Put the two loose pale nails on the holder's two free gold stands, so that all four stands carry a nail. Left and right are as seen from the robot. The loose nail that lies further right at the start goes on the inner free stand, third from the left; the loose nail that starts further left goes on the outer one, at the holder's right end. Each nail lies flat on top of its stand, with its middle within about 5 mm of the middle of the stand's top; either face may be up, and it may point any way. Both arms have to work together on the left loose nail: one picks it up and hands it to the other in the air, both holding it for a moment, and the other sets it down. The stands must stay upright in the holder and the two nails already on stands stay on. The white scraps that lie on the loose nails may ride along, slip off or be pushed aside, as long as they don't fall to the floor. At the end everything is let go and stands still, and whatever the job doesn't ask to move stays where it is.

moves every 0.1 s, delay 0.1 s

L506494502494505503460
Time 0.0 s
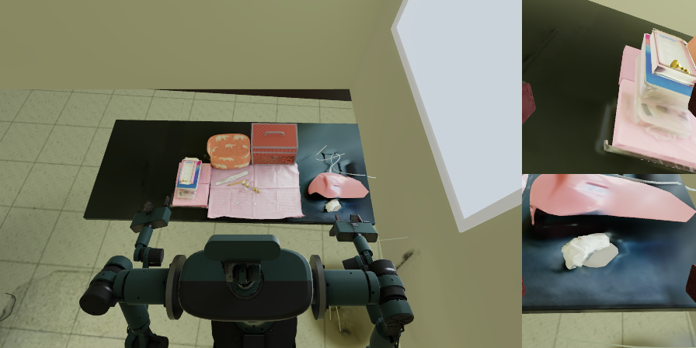C562 R592797356500561579600503498086e602780231 L383796375498538593596474512086e392786238

R502497501 L514488503488511506460
R502497501 L516484504488513507460
L516485504488512508474
L516485504487512508487
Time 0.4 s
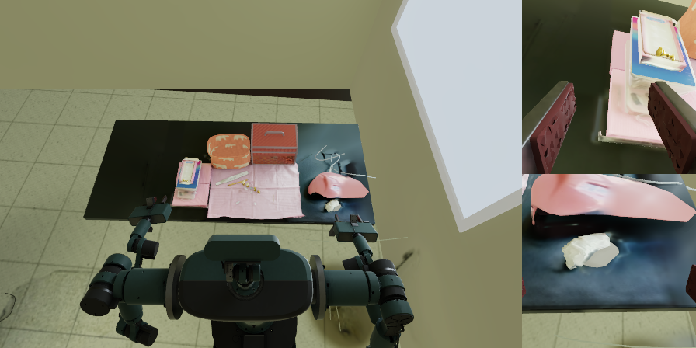C562 R592797356499561579600503498086e602780231 L387792376506553585599483503036e380789251

L516484504487513507500
L515483505488513507500
L515483505488512508500
L515483504488512508500
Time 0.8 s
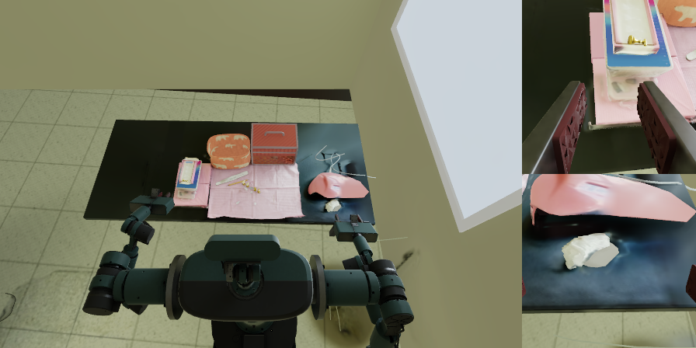C562 R592797356500561579600503498086e602780231 L394785378514569571599493487027e368790280

L514483504488513508500
L513483504488513508500
L513483504488512508500
L508490502493507504500
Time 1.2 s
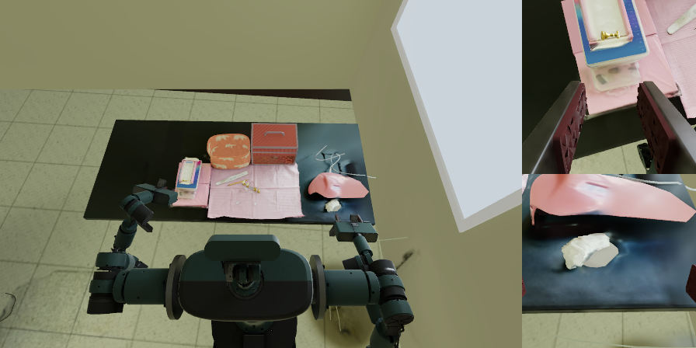C562 R592797356500561579600503498086e602780231 L400779379517583553595499470027e364782307

L502496500
L500501498
L499502498
L499501498
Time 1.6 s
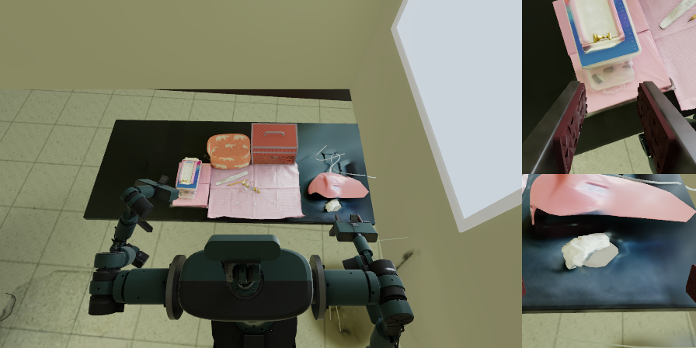C562 R592797356500561579600503498086e602780231 L402777380518585549594500466027e365778314

L500501498
hold
L500502501e501500501
L504504505499500500500e504500503
L508507510498499500500e510500506
L512510515497499500500e515500508
L517513518496500500500e519500510
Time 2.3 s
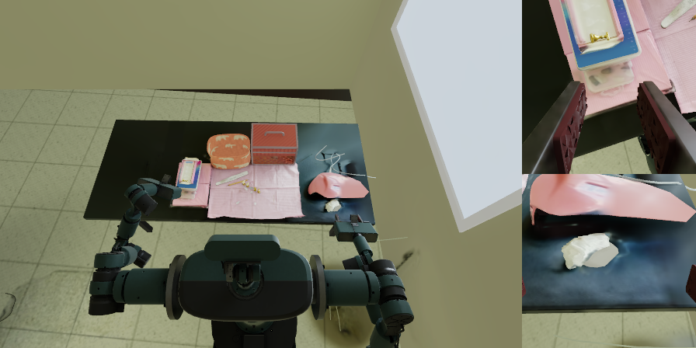C562 R592797356500561579600503498086e602780231 L404780383517587547595499467027e368778316

L521515521496500500500e523500511
L525518523495500499500e526499512
L529520524494501500500e529497513
L533520523494502501500e533495515
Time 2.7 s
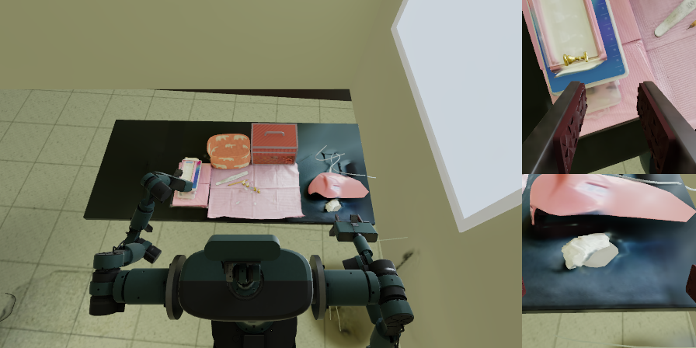C562 R592797356500561579600503498086e602780231 L414788392517590540594496467027e378778320

L537520522494503501500e535494514
L540521520494504501500e536491514
L542520517494505501500e536489513
L544520513494506502500e537487513
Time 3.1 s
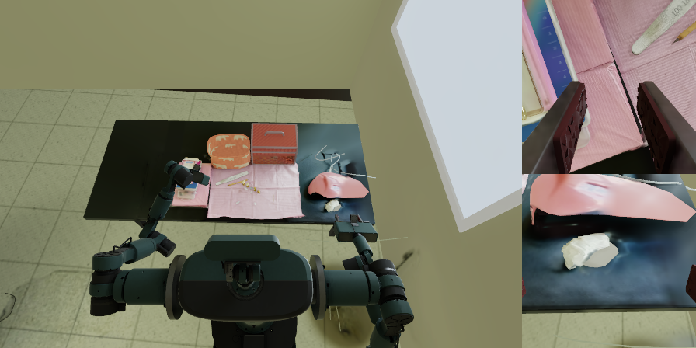C562 R592797356500561579600503498086e602780231 L430797401518594530593495463027e393774326

L545518510494506503500e537485512
L545516506495507504500e536483511
L544514502495508504500e534483509
L542512499495508504500e533482507
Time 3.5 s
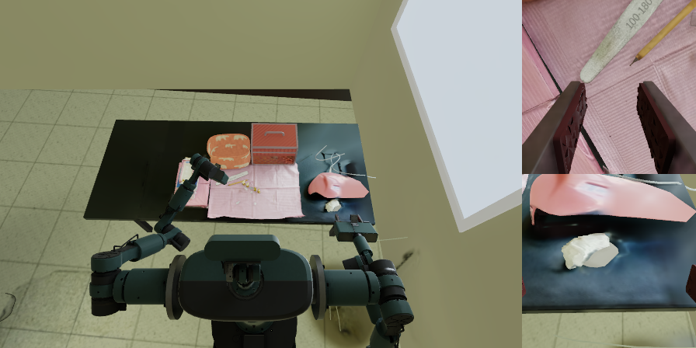C562 R592797356500561579600503498086e602780231 L449806405515597520589496454027e408768331

L539510497497509504500e530482505
L535508495497509504500e526484503
L531507494497507503500e524484503
L526504494498506503500e520487501
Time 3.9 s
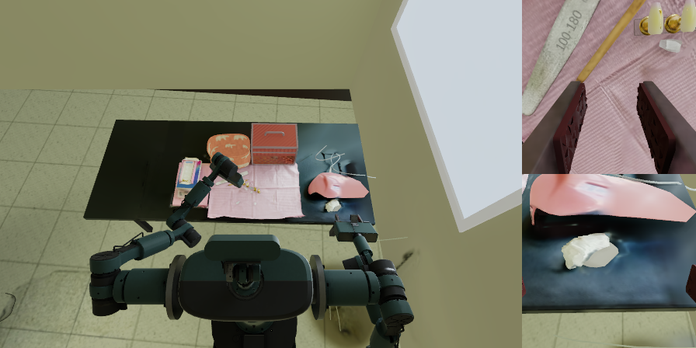C562 R592797356500561579600503498086e602780231 L465811403511599512582498443027e421761333

L520503494499506503500e515489501
L514502496500504502500e511492500
L508501498e506495500
L503500499e502497501
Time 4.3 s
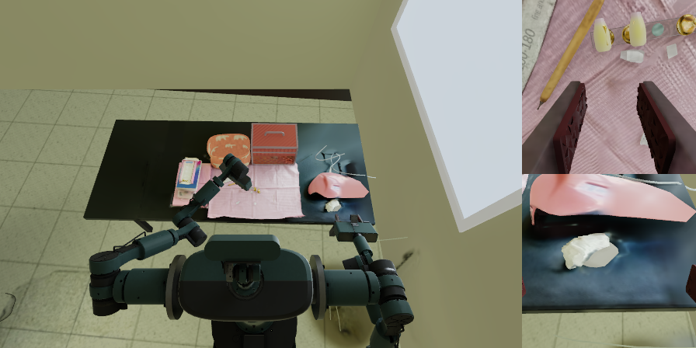C562 R592797356500561579600503498086e602780231 L473813401508599510578500438027e427757334

hold
hold
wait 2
L501503498
L503506496
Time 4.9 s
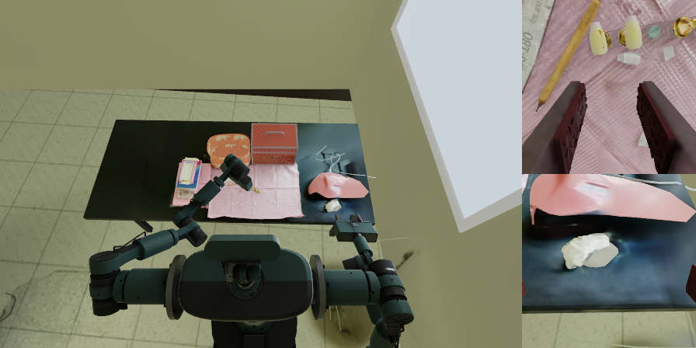C562 R592797356500561579600503498086e602780231 L473813401508599510578500437027e427756334

L504507496499499500500
L504507497
L502504499
L502504499
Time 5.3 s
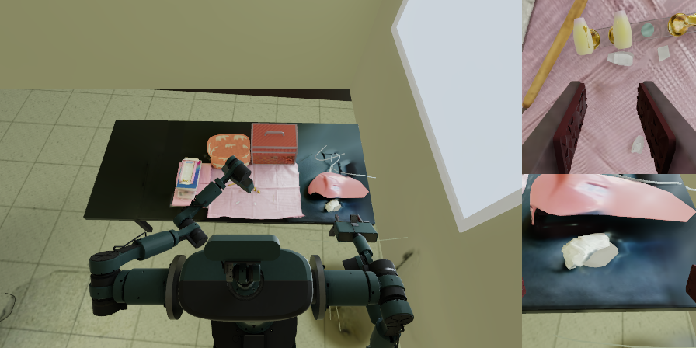C562 R592797356500561579600503498086e602780231 L475815399508599510578500438027e428757333

L502505499499500501500
L502505499
L502504500
L502504500
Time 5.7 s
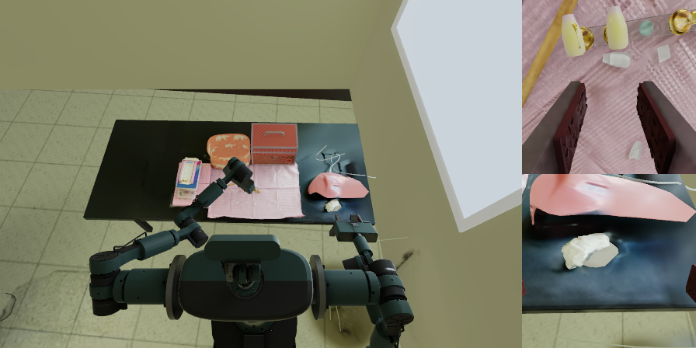C562 R592797356500561579600503498086e602780231 L476818399507599509578500438027e429756333

L502504500
L501504500
L501503501
L501503501
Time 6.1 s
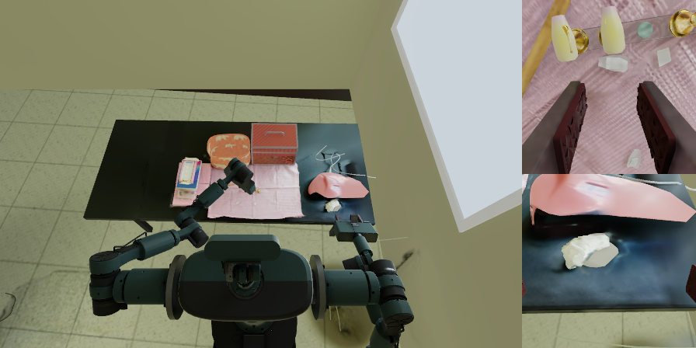C562 R592797356500561579600503498086e602780231 L476819399507599509578500438027e429756333

L502503500
L502503500
L501503501
L501503501
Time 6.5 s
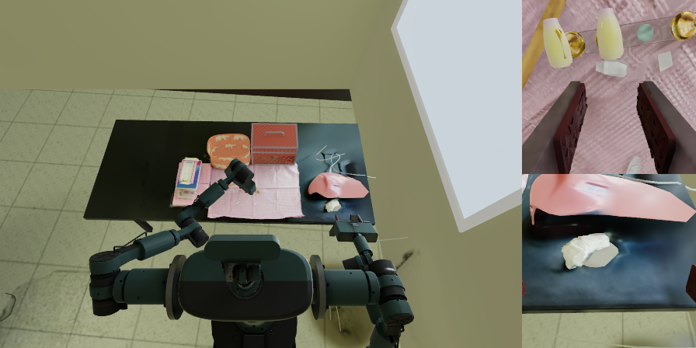C562 R592797356500561579600503498086e602780231 L477821399507599509578500438027e429755333

L501503501
L501503501
L501503501
L501503501
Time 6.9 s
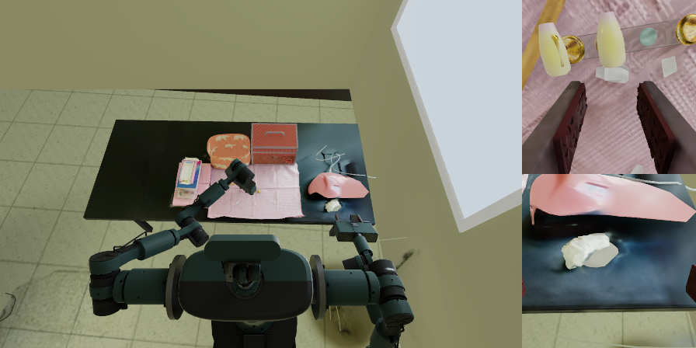C562 R592797356500561579600503498086e602780231 L477822400507599509578500438027e429755333

hold
hold
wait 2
L501501500
L501503501
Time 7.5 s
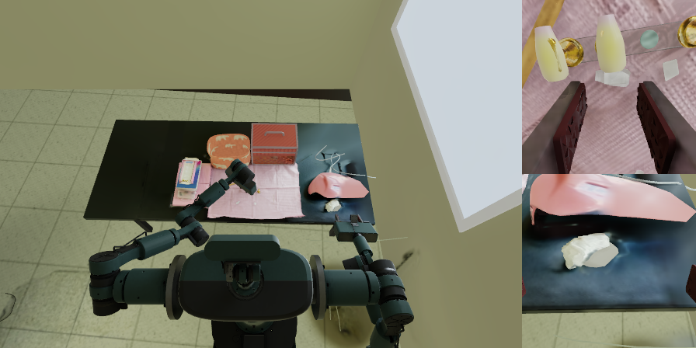C562 R592797356500561579600503498086e602780231 L477823400507599509578500438027e430754334

L501502501
L501502501
L501503501
L500503500
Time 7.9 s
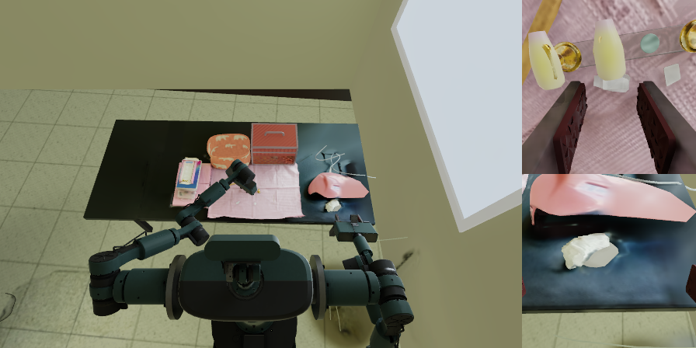C562 R592797356500561579600503498086e602780231 L478824400507599509578500438027e430754334

L501502501
L501503501
L501502501
L501501500500500500486
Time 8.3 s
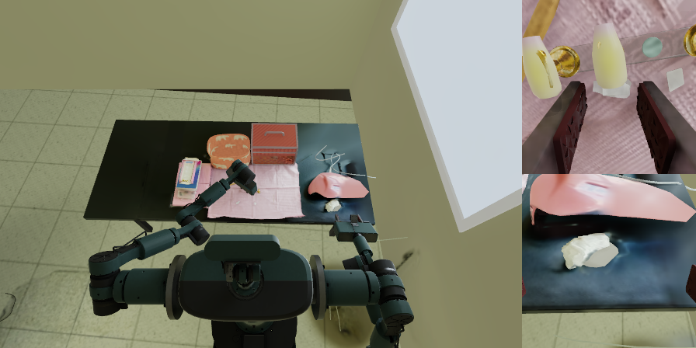C562 R592797356500561579600503498086e602780231 L478825401507599509578500438027e430753334

L500501500500500500486
L500501500500500500494
hold
hold
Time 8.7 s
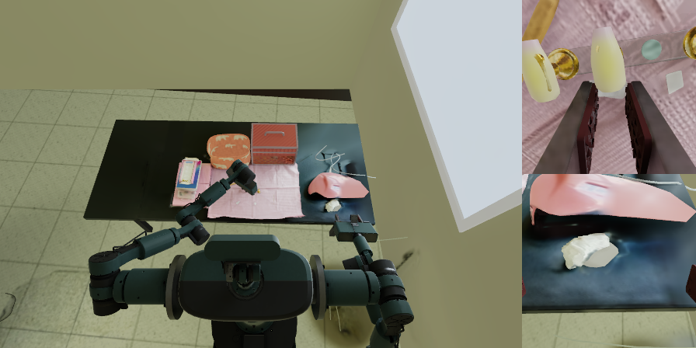C562 R592797356500561579600503498086e602780231 L478825401507599509578500438014e430753334

hold
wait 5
L500500500500500500513
L500500500500500500513
hold
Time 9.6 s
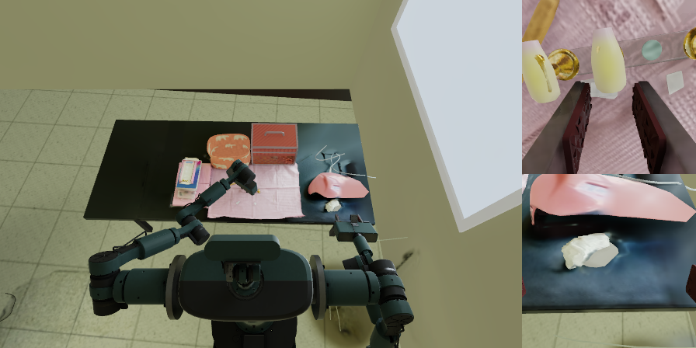C562 R592797356500561579600503498086e602780231 L478825401507599509578500438024e430753334

hold
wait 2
L499496498
L498493497
L497489495
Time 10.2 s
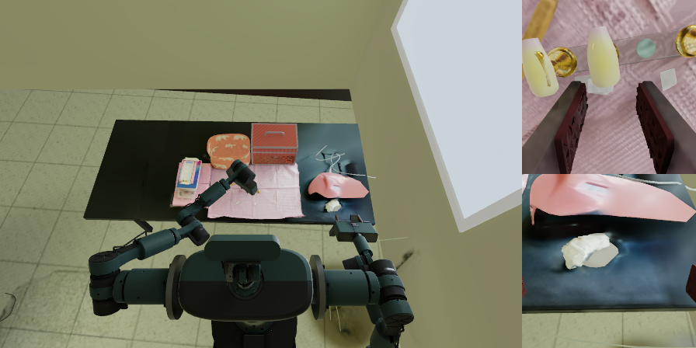C562 R592797356500561579600503498086e602780231 L478824400508599509578500438026e430754334

L496486493
L497492496
hold
hold
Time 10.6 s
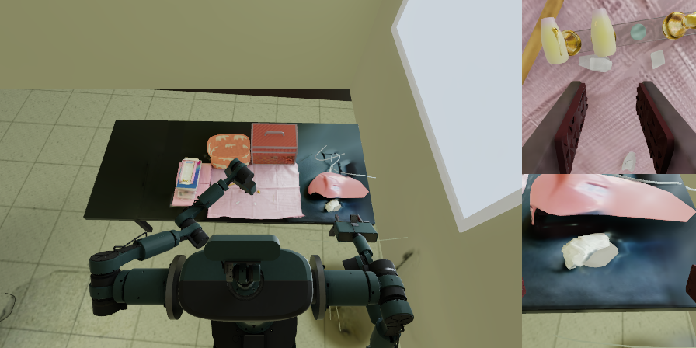C562 R592797356500561579600503498086e602780231 L477819399508599509578500438026e429756333

hold
L501502501499500499500
L502503502498499499500
L501503502498499499500
L501502502498499499500
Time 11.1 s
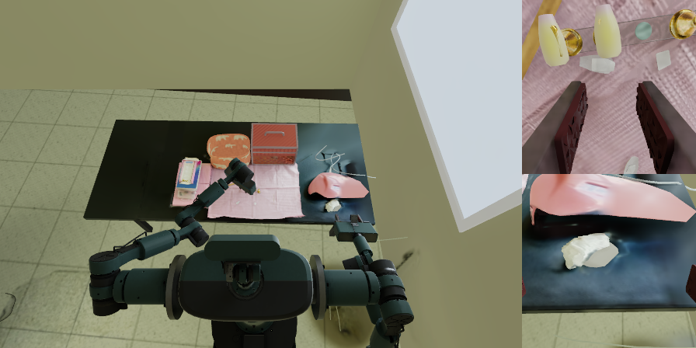C562 R592797356500561579600503498086e602780231 L477821399508599507579498438026e429755333

L501503502
L502502502
L502503501
L501503501
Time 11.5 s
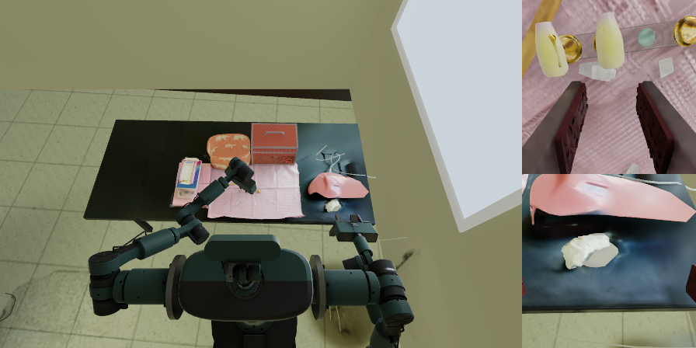C562 R592797356500561579600503498086e602780231 L478822400508599506579497439026e430753335

L501502501
L501502501
L501503501
L501503501
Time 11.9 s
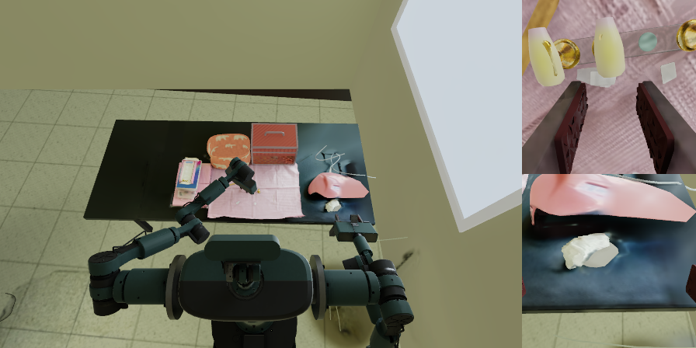C562 R592797356500561579600503498086e602780231 L478824400508599506579497439026e430752335

L501502501
L501502501
L501502501
hold
